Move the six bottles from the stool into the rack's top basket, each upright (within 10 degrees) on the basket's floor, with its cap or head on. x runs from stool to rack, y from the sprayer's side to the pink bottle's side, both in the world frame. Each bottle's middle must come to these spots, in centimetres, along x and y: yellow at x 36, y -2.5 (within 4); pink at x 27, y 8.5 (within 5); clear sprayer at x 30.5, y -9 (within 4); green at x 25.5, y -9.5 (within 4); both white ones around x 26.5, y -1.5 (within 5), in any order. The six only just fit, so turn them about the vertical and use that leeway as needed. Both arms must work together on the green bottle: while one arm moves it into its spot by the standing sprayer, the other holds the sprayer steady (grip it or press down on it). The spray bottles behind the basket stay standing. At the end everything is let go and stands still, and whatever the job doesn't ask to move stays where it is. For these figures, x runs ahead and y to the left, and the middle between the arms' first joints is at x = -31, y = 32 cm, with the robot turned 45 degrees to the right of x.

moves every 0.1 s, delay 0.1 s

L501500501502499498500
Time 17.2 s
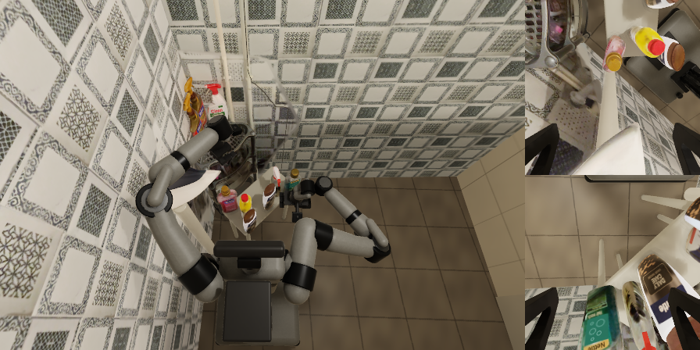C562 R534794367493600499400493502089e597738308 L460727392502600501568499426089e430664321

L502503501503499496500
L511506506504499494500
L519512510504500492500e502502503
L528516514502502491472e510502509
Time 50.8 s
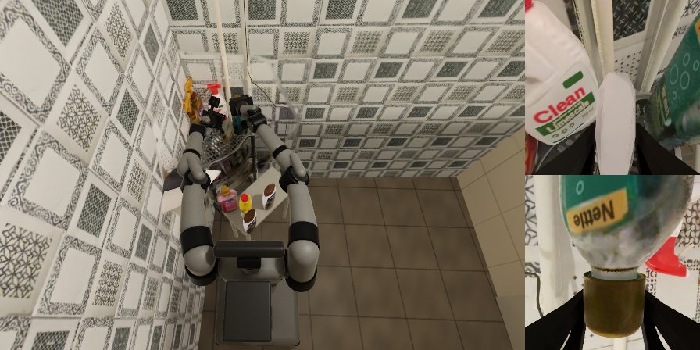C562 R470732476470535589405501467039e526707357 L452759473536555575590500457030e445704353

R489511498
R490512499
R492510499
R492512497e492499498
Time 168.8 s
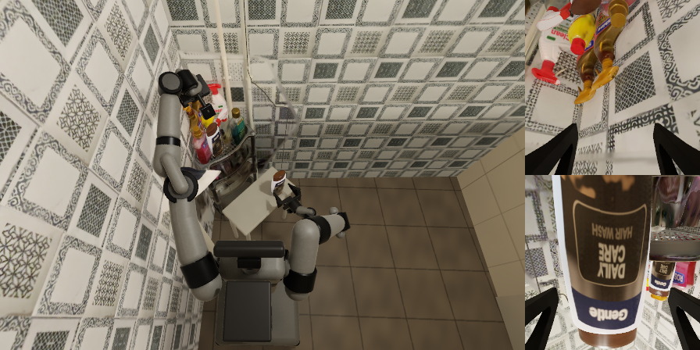C562 R524817402444506583417498444089e571744333 L435687432470586541421502438059e446665331

R515457501493504493500
R506458501493505493500
R501462497492506493500
R494472499493506496500
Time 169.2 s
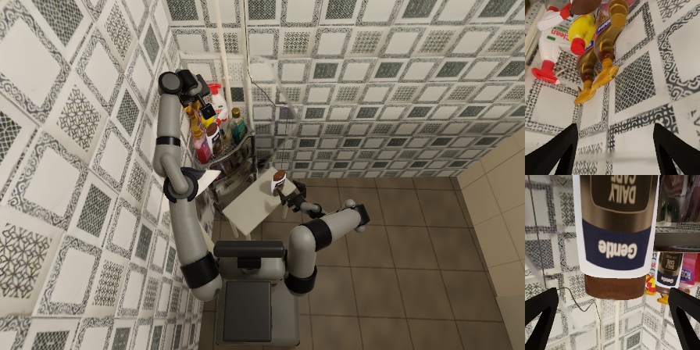C562 R527802399449520584415500448089e579722331 L435687432470586541421502438059e446665331

R492480504495507498500
R496493504497505499500
R497499499e505499495
R502504499e505503495
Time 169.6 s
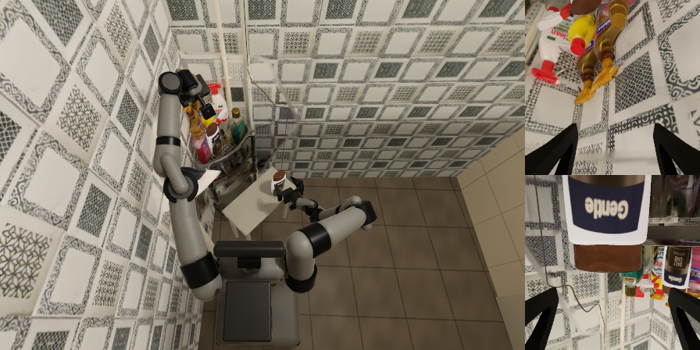C562 R525794401455526586411499454089e580712329 L435687432470586541421502438059e446665331

R502502498
R499503497
R499502497
R499501498
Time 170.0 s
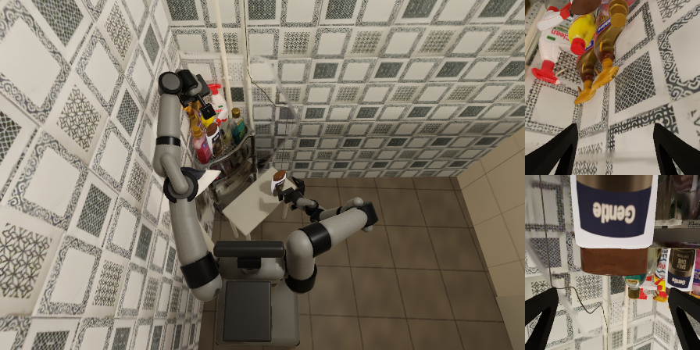C562 R526795401456526586411499455089e581713328 L435687432470586541421502438059e446665331

R499501498
hold
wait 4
R498502506
R495503511
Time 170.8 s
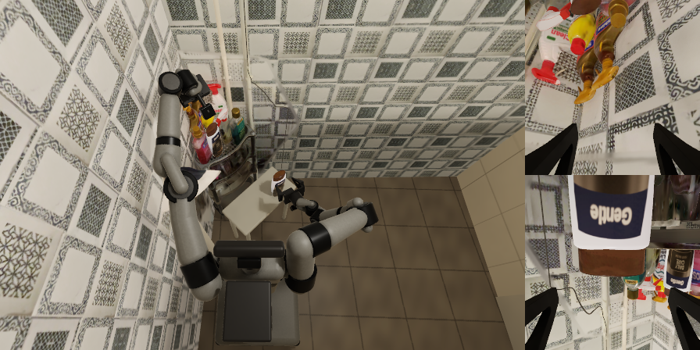C562 R525795400456527586411499454089e581713328 L435687432470586541421502438059e446665331

R495503513
R494503515
R495504514
R494504515
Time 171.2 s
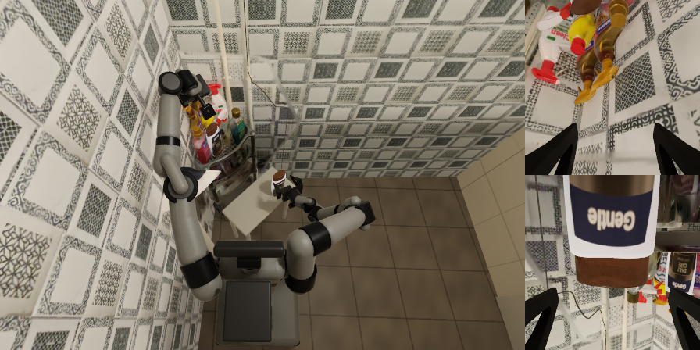C562 R523796405455527585411499454089e580715330 L435687432470586541421502438059e446665331

R496502511
R496503511
R496504513
R495503513
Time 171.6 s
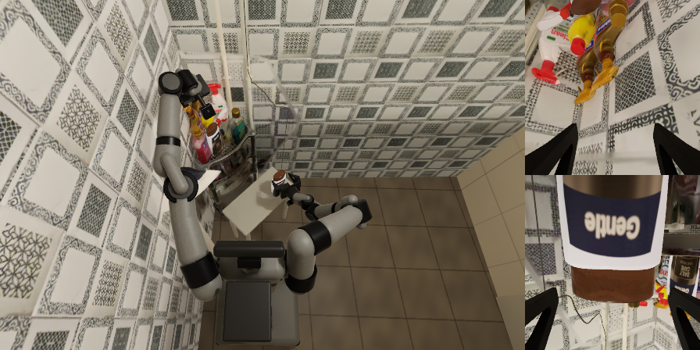C562 R521798409455527585411499454089e578717333 L435687432470586541421502438059e446665331

R494502511
R495504511
R497502510e499507502
R498501507e500505500
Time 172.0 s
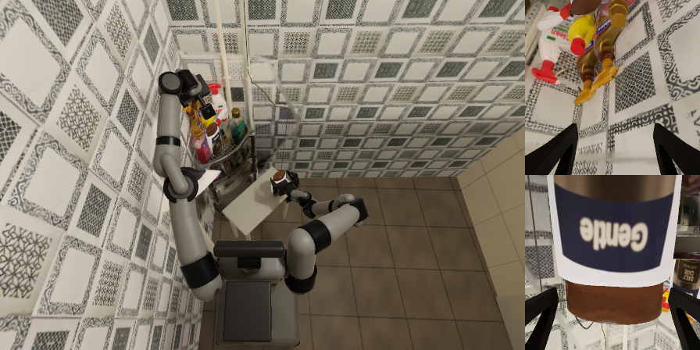C562 R519799413456527586411499454089e577719334 L435687432470586541421502438059e446665331

R499501503500499500460
R501502501500499499460
R501501501500500499460
R502501501500500499460
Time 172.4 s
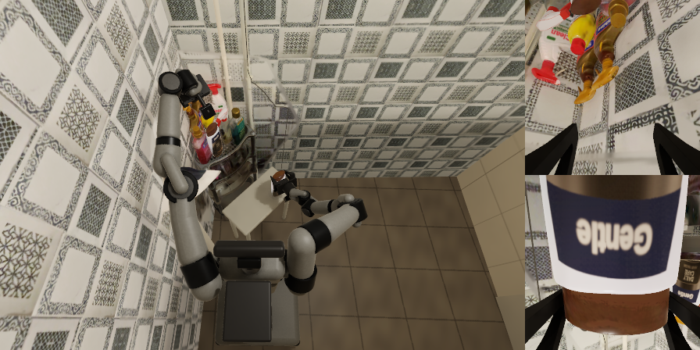C562 R518799414455527585412498453072e577720335 L435687432470586541421502438059e446665331

R502500502500500500460
R501500502500500500460
R501499501
R501497501
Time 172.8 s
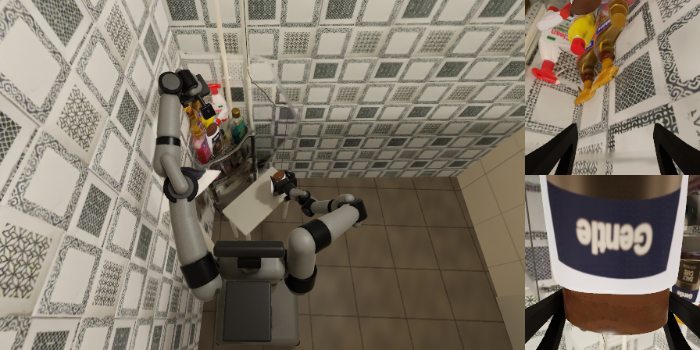C562 R518799414454527585412499453071e577720335 L435687432470586541421502438059e446665331

R501490501
R501483501
R502471501
R499460504
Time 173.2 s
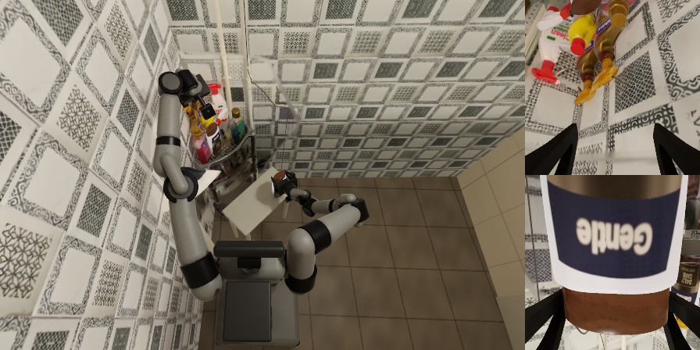C562 R519798412455530584412499453071e578717334 L435687432470586541421502438059e446665331

R498458507504500502490
R499465507503500501490
R499480503
R498487502
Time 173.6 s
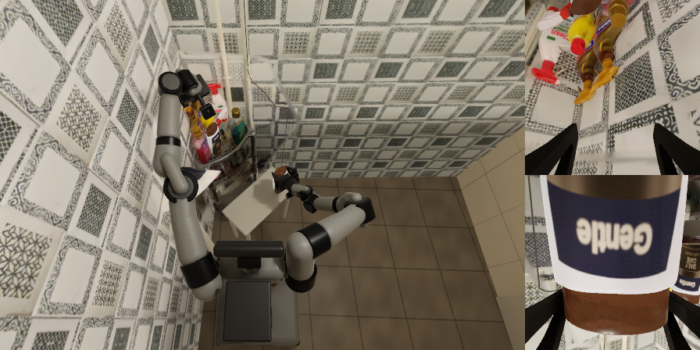C562 R519788413456529585411500453071e579710331 L435687432470586541421502438059e446665331

R497491502502500502490
R496491502
R497491503502500502490
R496491503502500502490
R497491503
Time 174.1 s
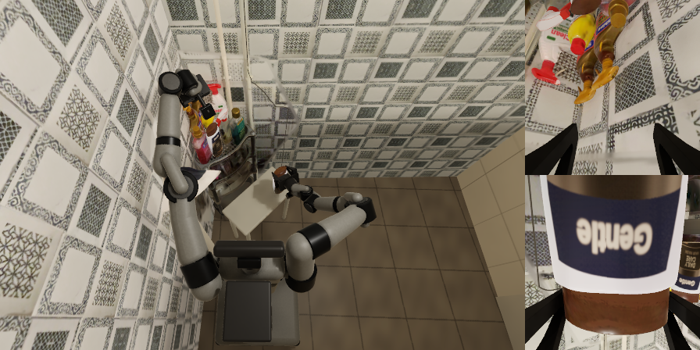C562 R519787413455529585412500453071e579709331 L435687432470586541421502438059e446665331

R498493503
R499496502
R500498502
hold
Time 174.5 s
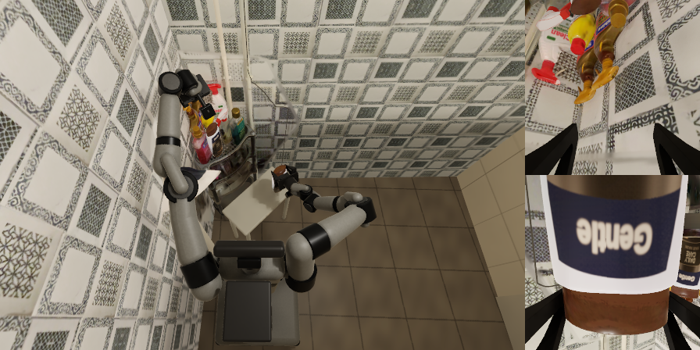C562 R518785414455528585412499453071e579708331 L435687432470586541421502438059e446665331

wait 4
R493489503500499500490
R486478506500498500490
R472467512501496501490
R464464516501496501490
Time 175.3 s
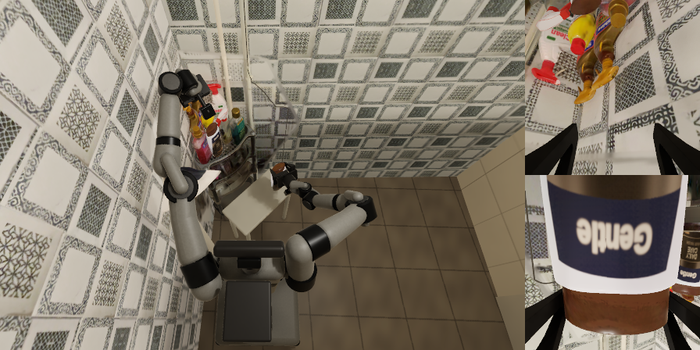C562 R516780416455528585412500453071e578706331 L435687432470586541421502438059e446665331

R458465517500494500490
R453464517500493500490
R455463519501492500490
R457463520501492500490
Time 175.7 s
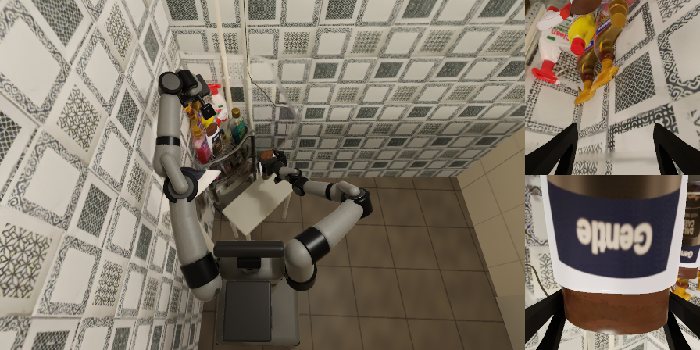C562 R501765424449527582415499448071e574701335 L435687432470586541421502438059e446665331

R461464522500491500490
R462463523500491500490e484497514
R462462523500490500490e482498515
R461464522500490500490
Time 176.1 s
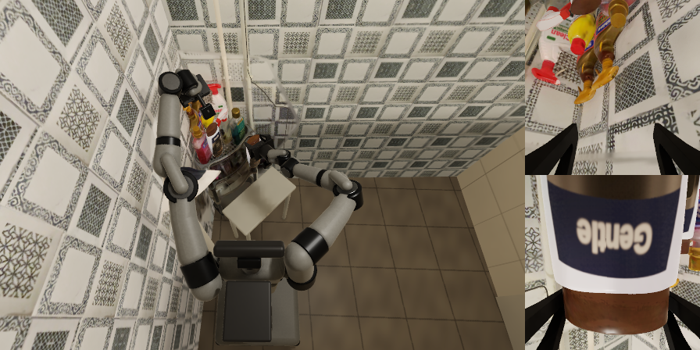C562 R485749434440525576421499438071e566698340 L435687432470586541421502438059e446665331

R462469521499490499490
R460466521500490500490
R468477515500492500490
R477492508500495500490
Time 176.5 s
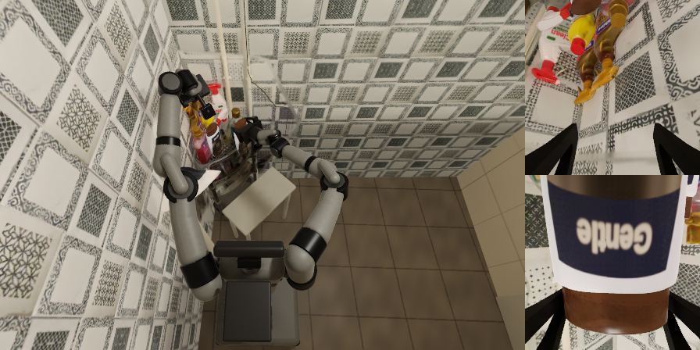C562 R472735444431525568429500429071e557697346 L435687432470586541421502438059e446665331

R485506504498497499490
R488506507498498499490
R487501507500497499490e490511508
R486500507e490512508
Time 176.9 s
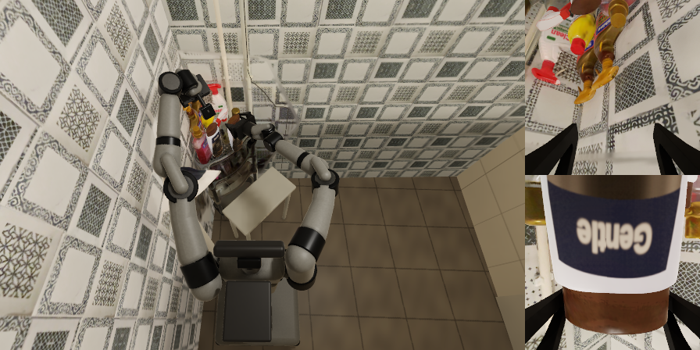C562 R465734448429525566432500426071e550699350 L435687432470586541421502438059e446665331

R486504504499497500490
R488510504
R489509506
R489509507
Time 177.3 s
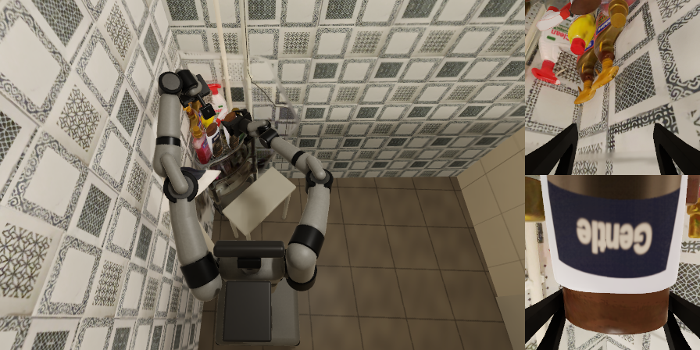C562 R461734450428525564434500425071e546703352 L435687432470586541421502438059e446665331

R487510506
R487511506
R489509504
R490511502
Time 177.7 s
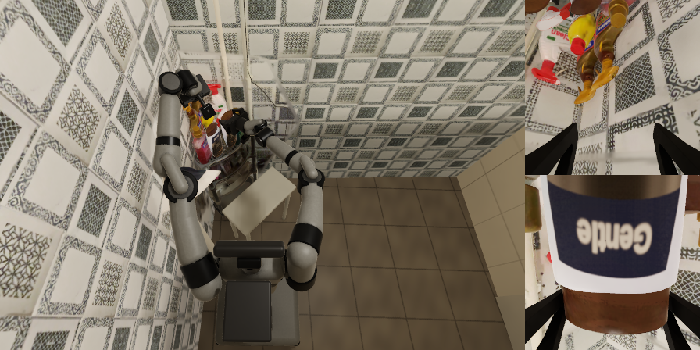C562 R457737454428525564433500425071e540706354 L435687432470586541421502438059e446665331

R491513503e492514504
R491515504e491516504
R492516502
R494518500
